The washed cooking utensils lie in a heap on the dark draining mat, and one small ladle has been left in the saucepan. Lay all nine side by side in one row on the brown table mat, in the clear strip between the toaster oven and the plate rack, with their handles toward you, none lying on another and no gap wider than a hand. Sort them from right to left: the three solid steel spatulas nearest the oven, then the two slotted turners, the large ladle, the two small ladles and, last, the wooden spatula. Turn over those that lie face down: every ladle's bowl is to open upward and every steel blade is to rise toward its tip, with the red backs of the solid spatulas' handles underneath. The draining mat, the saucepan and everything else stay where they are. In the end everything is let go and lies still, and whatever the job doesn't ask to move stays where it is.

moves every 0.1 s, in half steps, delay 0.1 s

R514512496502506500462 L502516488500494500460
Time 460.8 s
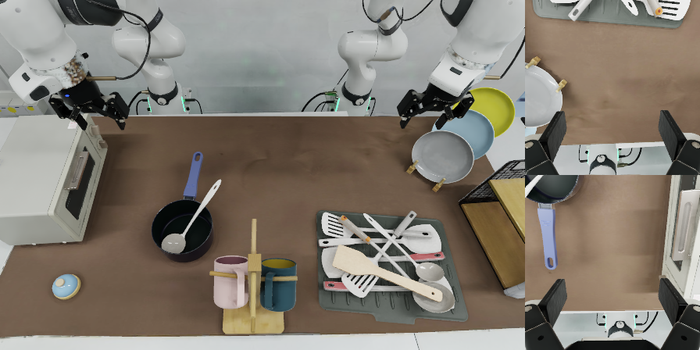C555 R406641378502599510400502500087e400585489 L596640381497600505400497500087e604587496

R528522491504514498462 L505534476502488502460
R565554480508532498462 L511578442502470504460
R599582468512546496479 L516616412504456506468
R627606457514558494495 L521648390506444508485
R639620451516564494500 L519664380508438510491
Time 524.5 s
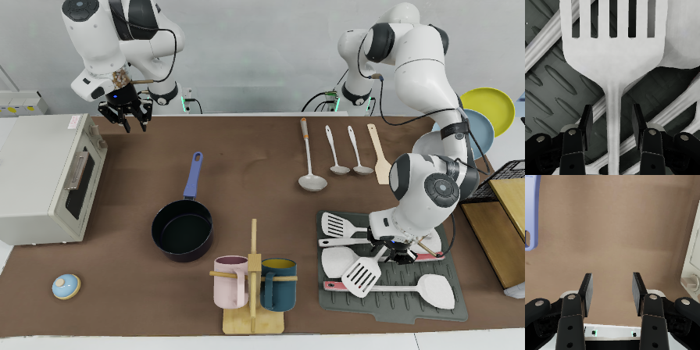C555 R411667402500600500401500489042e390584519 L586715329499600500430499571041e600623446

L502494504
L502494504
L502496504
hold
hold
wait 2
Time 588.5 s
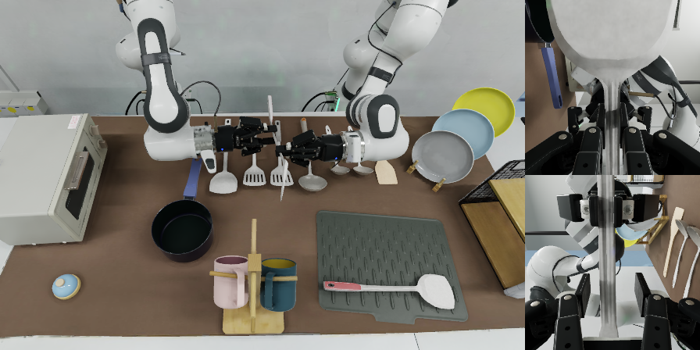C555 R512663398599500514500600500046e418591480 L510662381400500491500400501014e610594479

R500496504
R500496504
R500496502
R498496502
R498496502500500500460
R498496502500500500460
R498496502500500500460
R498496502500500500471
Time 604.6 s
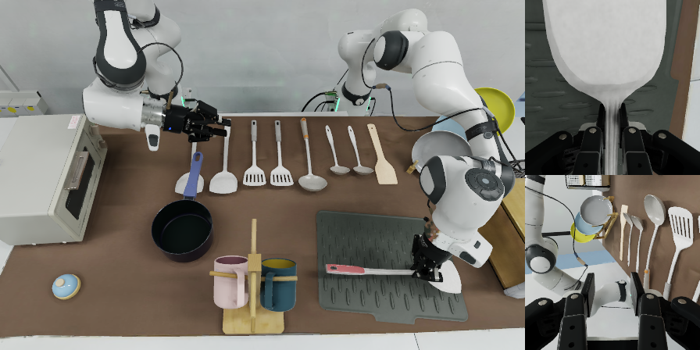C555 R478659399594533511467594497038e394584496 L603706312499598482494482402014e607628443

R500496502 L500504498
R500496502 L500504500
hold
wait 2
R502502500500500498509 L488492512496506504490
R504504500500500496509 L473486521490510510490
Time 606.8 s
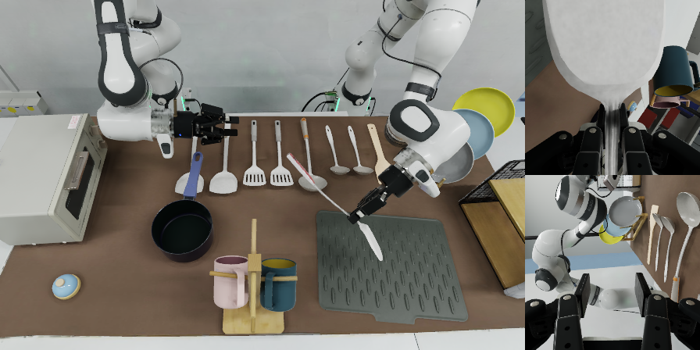C555 R485658400599512510488599501047e400585491 L556680340428553454479421442014e621599473

R523532477496496488500 L395472632453546529490
R525534477496496486500 L389474639451548531490
R527536475496498486500 L387478639451548533490
R527538473494498486500 L383478637451548537490
R531536473494498488500 L377482625455546537490
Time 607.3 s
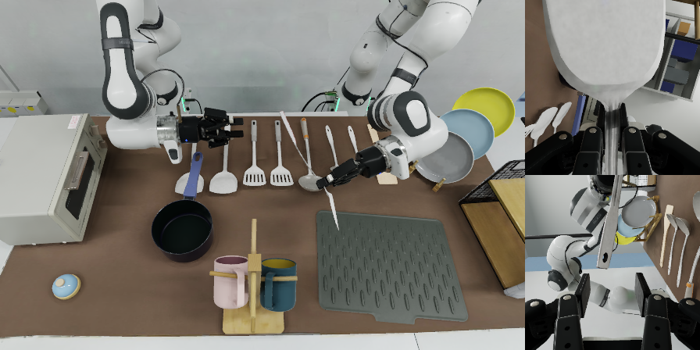C555 R489659399599501510499600503047e405586487 L534666360407518468489403477014e626597478

R535534473494498488500 L375484613457542539490
R555530477494496492500 L390500577473528529490
R572526482494496494500 L401516546488516518490
R586524486494496498500 L433526522496506508490
R594522490494496502500 L460532511
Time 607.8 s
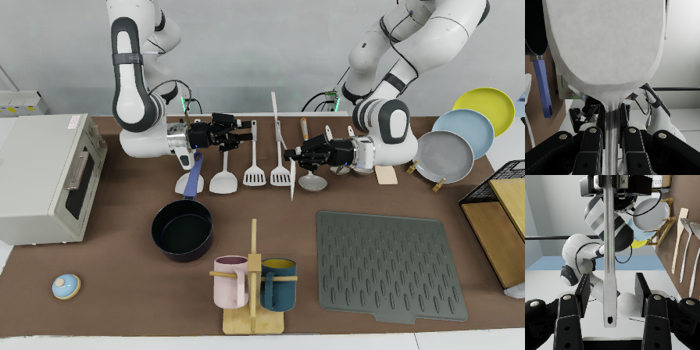C555 R498660399599492510508600504047e411589482 L513657375401492489508400500014e631603471

R586524490494496504500 L482542510
R576526486494498506500 L492546510504498494490
R556526481494500506500 L494548512504498494490
R541528479494500506500 L492548514504498494490
R527530477496500506500 L490544516502500494490
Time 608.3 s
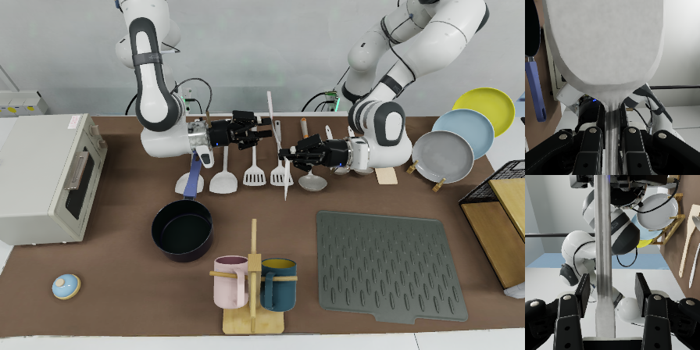C555 R509659401599491511509600503047e415589482 L512657374401491489509400500014e631605469

R519530476496500506500 L492534516
R517532476496500506500 L496518510
R517532476496500506500 L500506504
R517530476496500506500
R517530476496500506500
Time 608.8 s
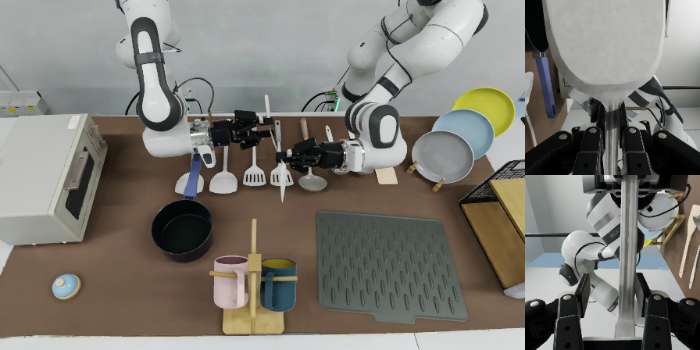C555 R510659401599491511508600503047e416590482 L510662376401494489507400499014e631605468

R516530480
R512526486
R508518492
R502508498
R498496502
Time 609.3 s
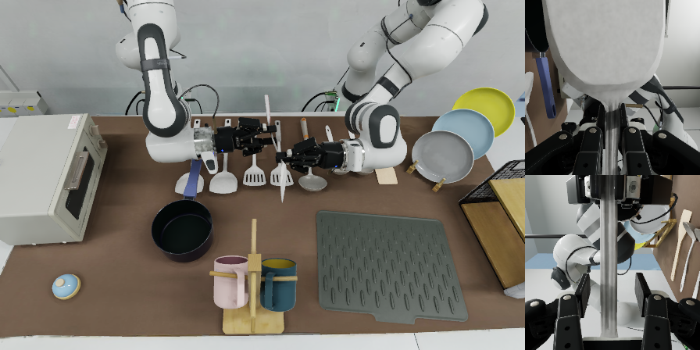C555 R512664397599495512505600501047e419592479 L510662376401494489507400499014e631605468

R496490504
R494490506
R494490506
R494490506
R494490506
R494490506
R494492506
R494494506
R494496506
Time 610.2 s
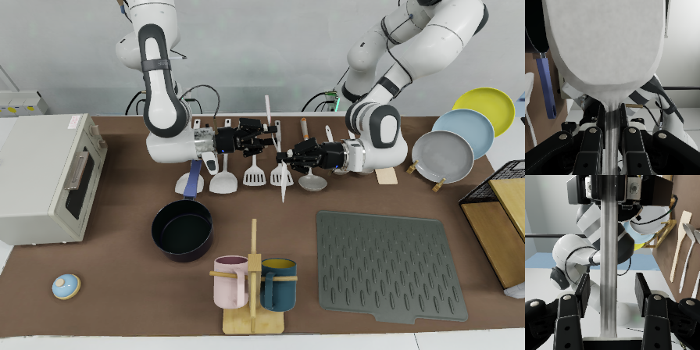C555 R512663397599494512506600500047e420592479 L510662376401494489506400499014e631605468

R494500506
R496502504
R496502502
hold
hold
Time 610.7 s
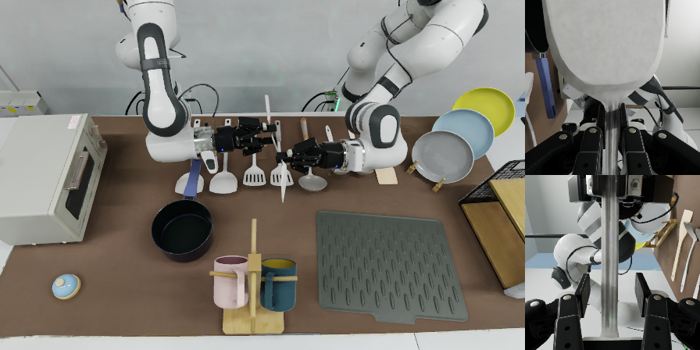C555 R512663398599494511506600501047e419591479 L510662376401494489507400499014e631605468

hold
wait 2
R500500500500500500460
R500500500500500500460
R500500500500500500460
R500500500500500500471
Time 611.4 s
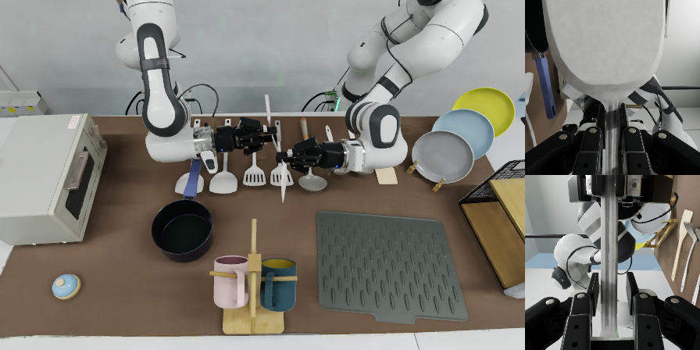C555 R512662398599494511506600501023e419591479 L510662376401494489507400500014e631605468

R500504500500500500484
R500504500500500500484
R500504500500500500484
R500504500
R500504500
R500504500
R500504500
R500504500
R500504500
R500504500
R500504500
R502504500
R502504500
R502504500
R502504500
R502504500
R502504500
R502504500
R502504498
R502504498
R502504498 L500500500502500500528
R502504498 L500500500502500500528
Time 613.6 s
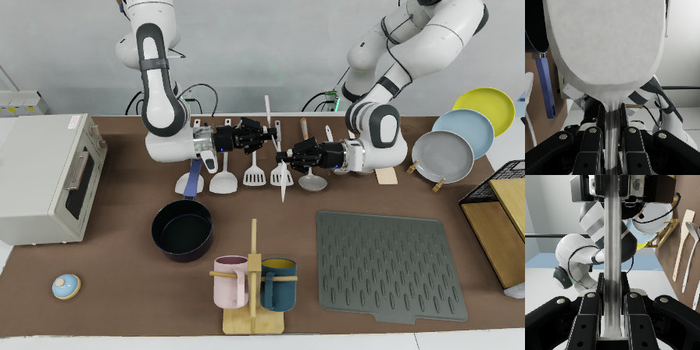C555 R511662398599493511507600501016e419591479 L510662376401494489507400500014e631605468

R502504498 L500500500500500500528
L502504498498498498518
R502490496 L502506498498498498505
R502484496 L502508498
R502484496 L502508500
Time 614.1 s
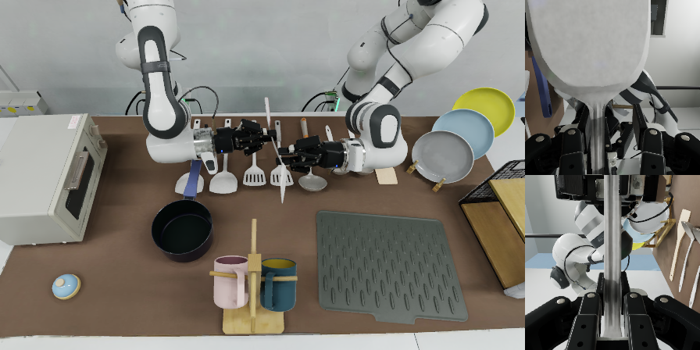C555 R511665398599494511506600501016e419592479 L510661376401492489508400498042e631605468

R502484496 L500508500
R502486496 L500508500
R500488498 L498508500
R500490498 L498506502
R498494500 L498506502
R498496502 L498504504
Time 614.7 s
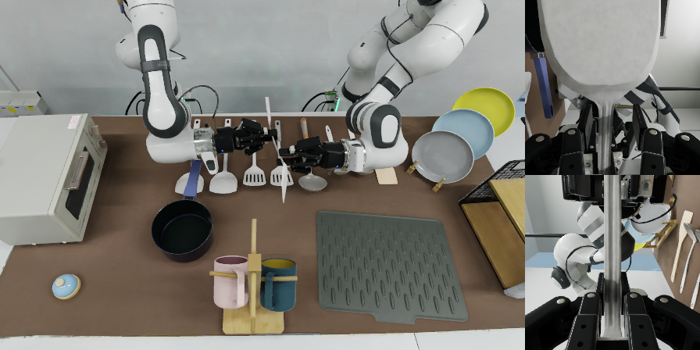C555 R512663398599493511507600500016e419592479 L511662375401493488507400498042e631605468

R498498502 L498504504
R498498502 L520504506
R498498502 L542504507
R494498506500500502490 L584506510500500494500
R490498508 L618504515500500488500
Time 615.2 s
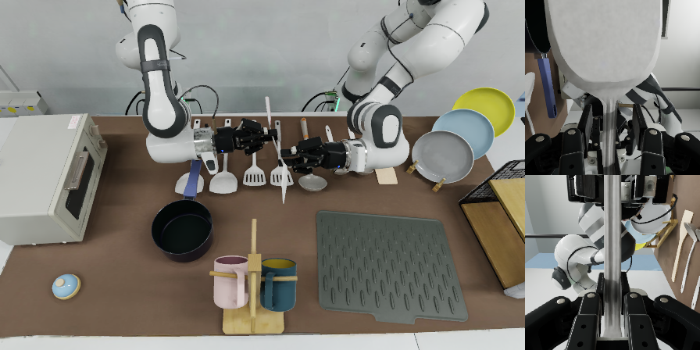C555 R512663397599493511507600501016e419591479 L513663375401494487506400499042e631604470

R465500527498502512490 L640506519503504468500
R439504547497502522490 L645510525507506450500
R398508578495504536490 L641512525512508428500
R364502603495504544490 L625516525514506416500
R388490587495506530490 L588524522516504426500
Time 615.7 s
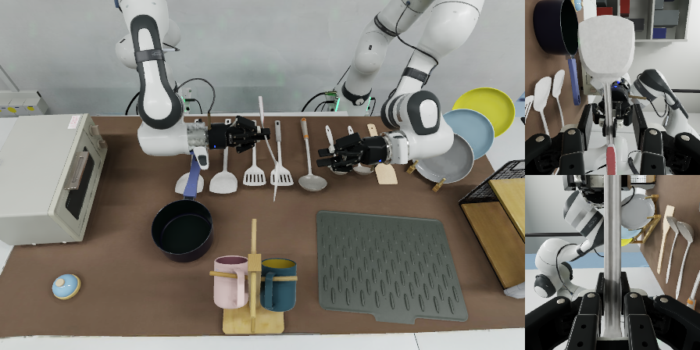C555 R502667403599510512490599499016e409588487 L542660375402515487485401500042e622594485

R378484601495506532490 L590536516518504414500
R367498613495504538490 L602540512518504404500
R351510625493504548490 L626524507516502396500e309516528
R341504630491506550490 L646506503516500396500e350524518
R337500632489508550490 L652496504516500398500
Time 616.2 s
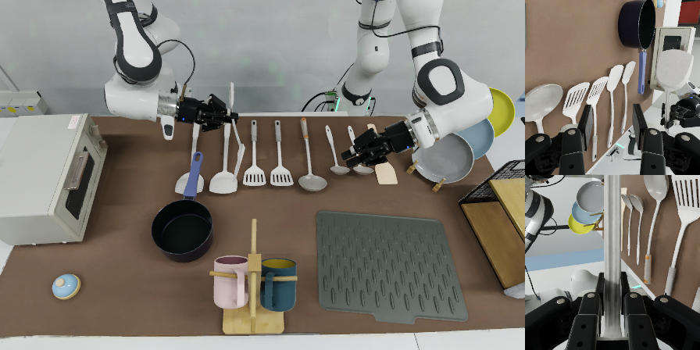C555 R477667420592538511462593498016e385586513 L562667377424565490436424494042e589590495

R337502630487508550490 L654492504516500400500
R343518612487508554490 L656492502516498402500
R352532595487508558490 L656492502514498404500
R362556565488506564490 L638492501514496414500
R371572539490506570490 L620492501512496424500e441536477
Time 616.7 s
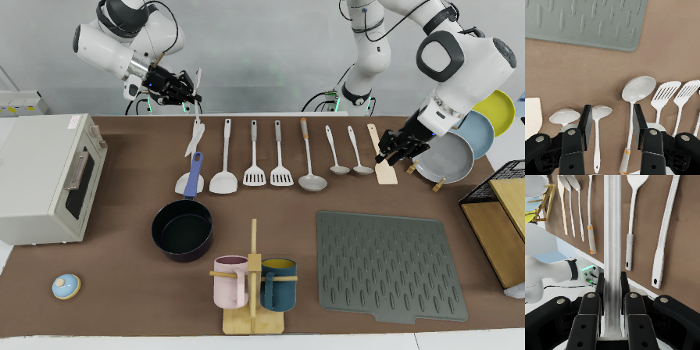C555 R449670437574567505434575496016e375596545 L585667377468595495406467491042e573594495

R380596505492506580490 L592492502511496442500e456528481
R388612481494504586490 L570488502509496456500
R393624457494504590490 L550484497505496472500
R397634438494502592490 L536482497502496482500
R409642440498500578490 L528480495502496488500
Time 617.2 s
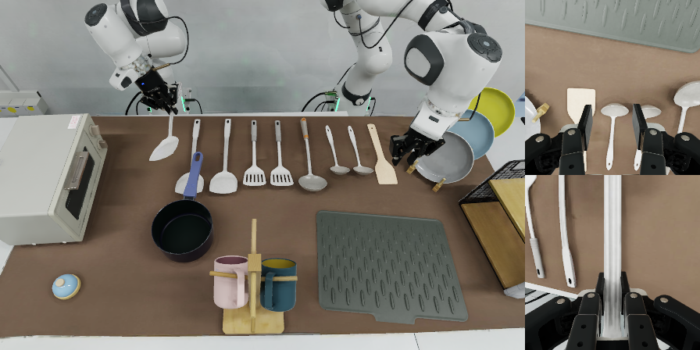C555 R426687438530595497405530497016e388598554 L597669377495600500401495491042e565599493

R423648446502498564490 L526480495502496490500
R443644465505498540490 L524480495502496490500
R460638479505496522490 L522480497502496492500
R476610489504494510490 L514484496500496494500
R486586494502494504490 L506488498
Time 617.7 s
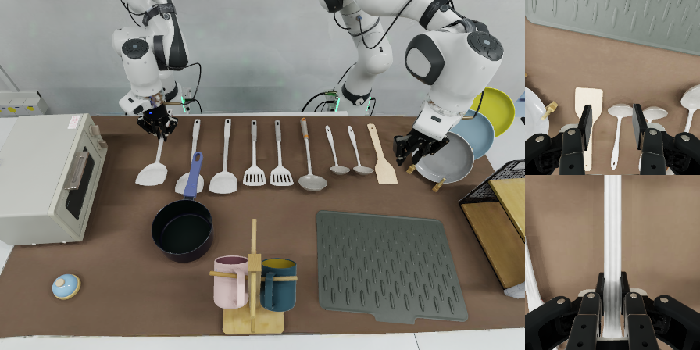C555 R414712431497600496400497500016e400588537 L600667377499600500401499489042e565600492

R492554494500494504490 L502494502
R496534494500494504490
R496518492498494504490 L498500504
R498512492498494504490
R496510494498494502490
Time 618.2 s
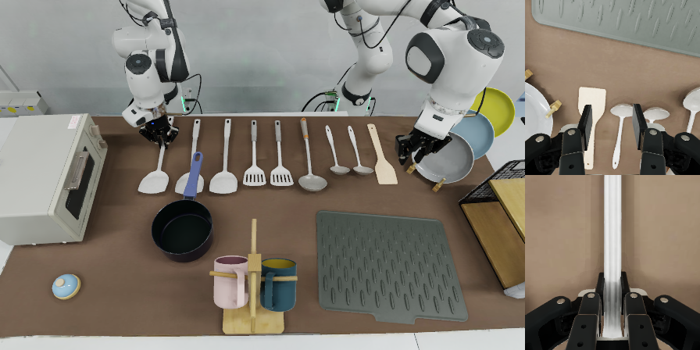C555 R413720431497600497400497500016e401585527 L600666377501600500401501488042e565600492

R496510494500494502490
R496510494500494502490
R496510494500494502490
R496510496
R498508498
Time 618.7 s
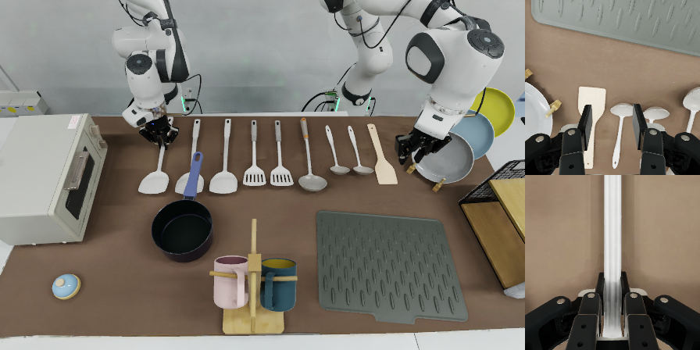C555 R413720431496600497400496499016e401585526 L600666377501600500401501488042e565600492

R498504498
hold
hold
hold
R500500500500500500522
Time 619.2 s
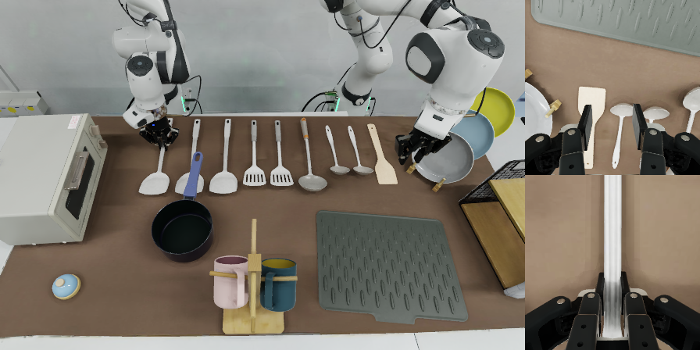C555 R412721430496600497400496498016e401585525 L600666377500600500401500488042e565599492

R500500500500500500522
R500500500500500500522
R500500500500500500512
hold
hold
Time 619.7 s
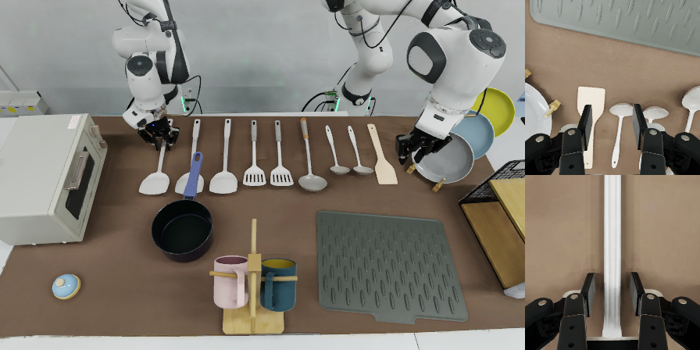C555 R412721430496600497400496498038e401585525 L600666377500600500401500488042e566599492

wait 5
R500494500
R500490500
R500452500
R502412498
R500370486500498500500
R501338474
R499324454498494498500
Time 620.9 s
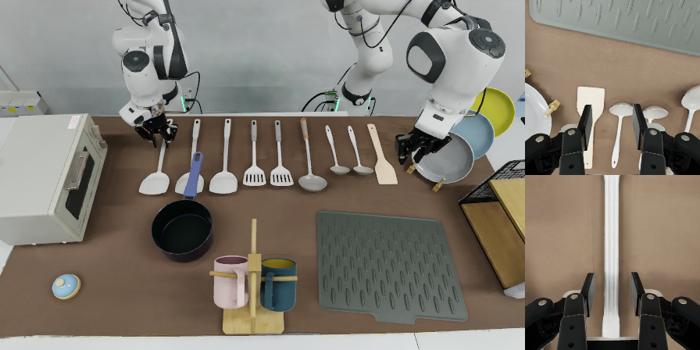C555 R412712428496600499400496497038e401585528 L600666377500600500401500488042e565599492

R497322438498492496500
R496330418500490494500
R494340404504490494500
R496364406506490496500
R500388410510492496500
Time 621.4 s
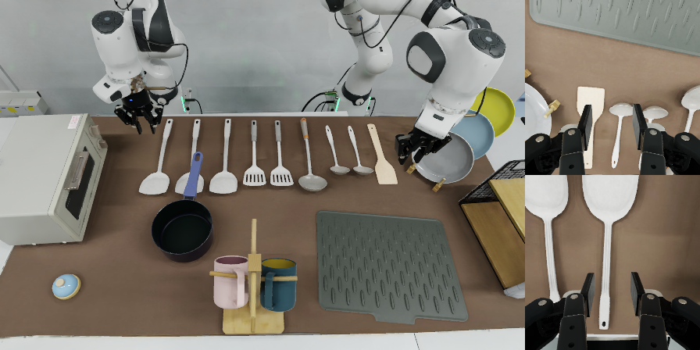C555 R411680414499600495400498492038e399587533 L600666377500600500401500488042e565599492

R506424430510494498500
R509450448510494498500
R513474472508496498500
R512484492506496498500
R514488504
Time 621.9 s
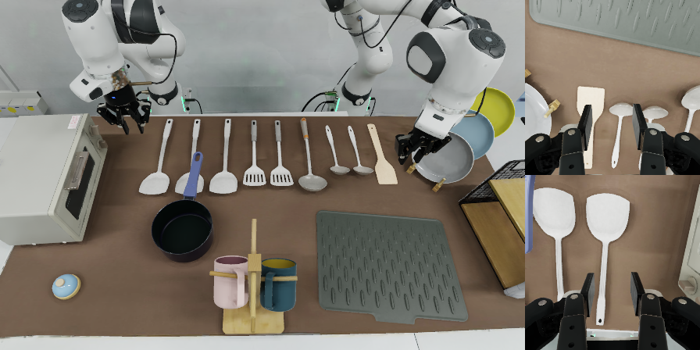C555 R409668402500600498401500490038e399584521 L600666377500600500401500488042e565599492

R514488510
R514488512
R514488512
R514488508
R514492506
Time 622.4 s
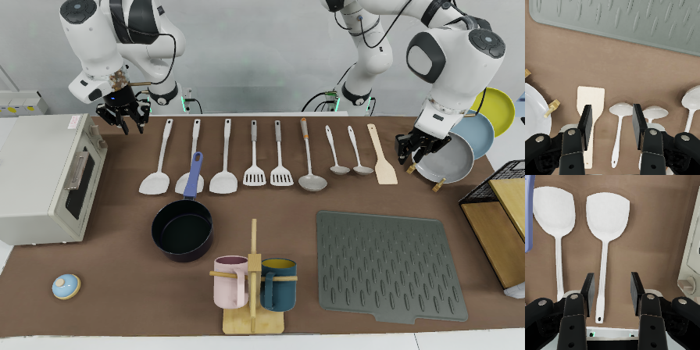C555 R409668402500600500401500489038e399584520 L600666377500600500401500488042e565599492

R514494506
R512498506
R510500504
R508500504
R504500504
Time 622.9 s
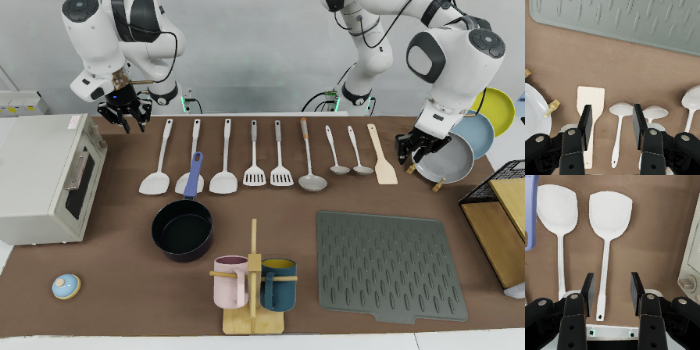C555 R411667402500600500401500488038e400584520 L600666377500600500401500488042e565599492

R502500504
hold
hold
hold
hold
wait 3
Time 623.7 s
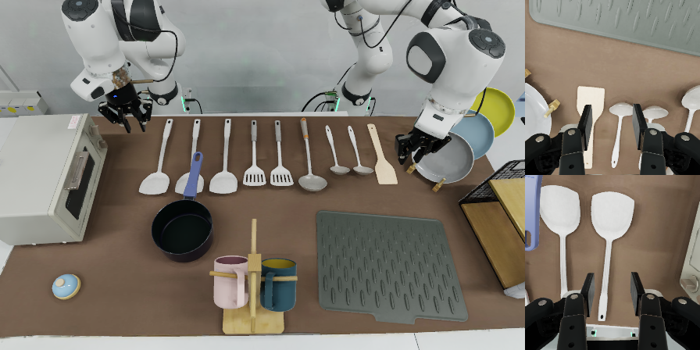C555 R411666402501600500401501488038e400584521 L600666377500600500401500488042e565599492

hold
hold
hold
hold
hold
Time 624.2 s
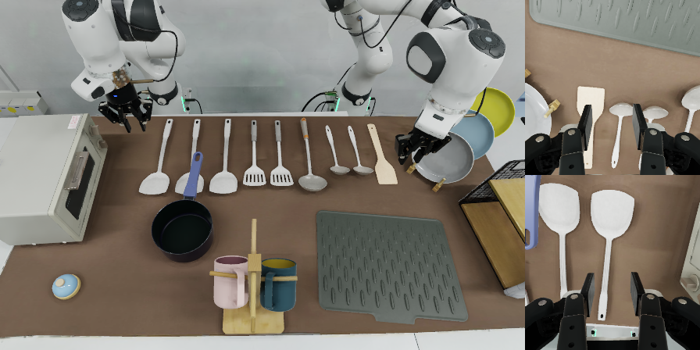C555 R411667403501600500401501488038e399584521 L600666377500600500401500488042e565599492

hold
hold
hold
hold
hold
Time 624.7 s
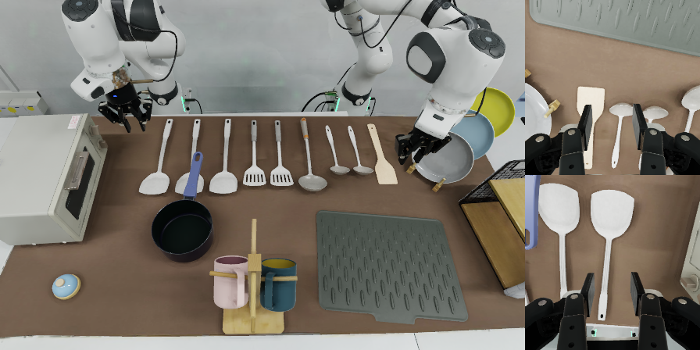C555 R411667403501600500401501488038e399584521 L600666377500600500401500488042e565599492

hold
hold
hold
hold
hold
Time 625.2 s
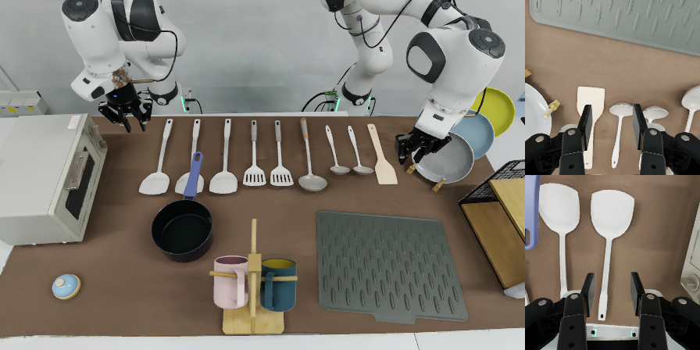C555 R411667403501600500401501488038e399584521 L600666377500600500401500488042e565599492

done
